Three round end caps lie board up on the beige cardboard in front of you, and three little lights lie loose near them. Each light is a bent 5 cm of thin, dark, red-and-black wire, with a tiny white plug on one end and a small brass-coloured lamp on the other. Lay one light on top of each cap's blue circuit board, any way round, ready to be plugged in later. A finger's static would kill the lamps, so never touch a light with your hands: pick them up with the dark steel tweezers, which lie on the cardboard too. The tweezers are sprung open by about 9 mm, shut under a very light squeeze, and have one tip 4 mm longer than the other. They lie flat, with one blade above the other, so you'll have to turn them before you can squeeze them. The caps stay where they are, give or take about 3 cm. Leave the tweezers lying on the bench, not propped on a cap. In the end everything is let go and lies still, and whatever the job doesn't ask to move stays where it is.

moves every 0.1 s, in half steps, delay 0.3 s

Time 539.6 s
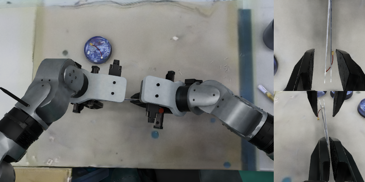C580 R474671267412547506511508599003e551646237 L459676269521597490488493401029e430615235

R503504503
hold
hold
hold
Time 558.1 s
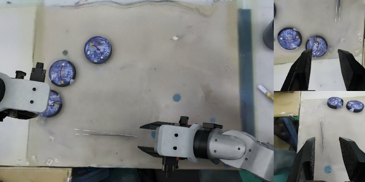C580 R480658247409541510511501599031e563639225 L433653263523597491487494401035e420602222

hold
hold
hold
hold
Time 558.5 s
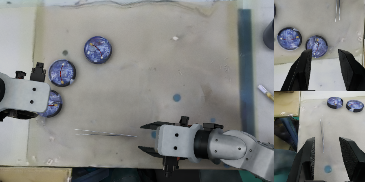C580 R480658247410541510512501599031e563639225 L433653263523597491487494401035e420602222

hold
hold
hold
hold
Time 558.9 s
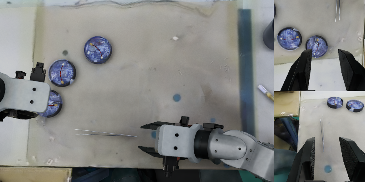C580 R480658247410541510512501599031e563639225 L433653263523597491487494401035e420602222

done
